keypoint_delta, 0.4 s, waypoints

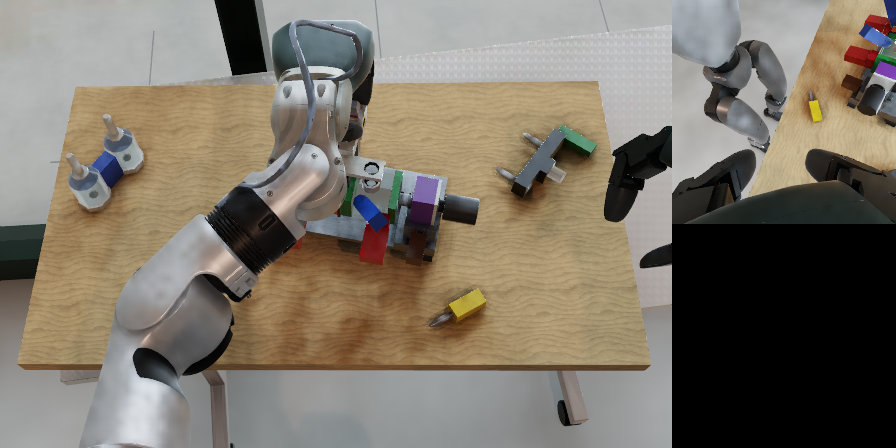R 224 555 276, -59 74 -33, -35 13 93, 39, tips -27 53 125, -25 99 122, -53 37 50. L 2 576 413, 28 96 -1, 25 -7 97, 20, tips 17 67 118, 20 95 116, 49 35 46. Camera 803, -3 89 46, 100 3 0

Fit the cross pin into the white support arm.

R496495508496501511505498490t501503500i500499500m500500500 L500500501495501478505498517t500500500i500501500
